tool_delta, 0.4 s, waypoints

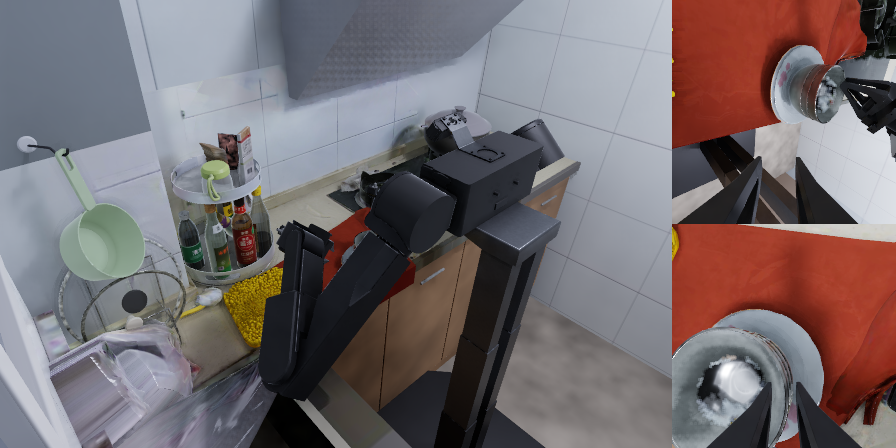R 131 784 1114, -49 86 10, 45 15 88, 19. L -22 723 917, 44 71 55, 47 -71 53, 25. Camera 890, 0 56 83, 100 0 0

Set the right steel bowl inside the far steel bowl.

R499504501499501501502 L500500500500500500501
